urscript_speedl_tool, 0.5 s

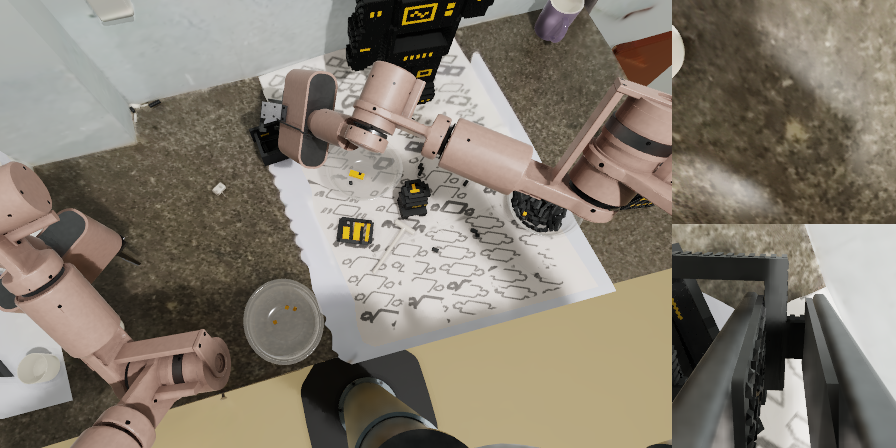R -117 696 454, -49 66 58, 16 -59 79, 11. L -385 711 118, 2 100 0, 56 -1 83, 82. Camera 833, 0 96 30, 100 0 0

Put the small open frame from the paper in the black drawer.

speedl(in_tool([-0.018, -0.027, 0.026, 0.00, 0.00, 0.01]), a=5) # right
rq_move(255) # right
speedl(in_tool([0.000, 0.000, 0.000, 0.00, 0.00, 0.00]), a=5) # left
rq_move(1) # left
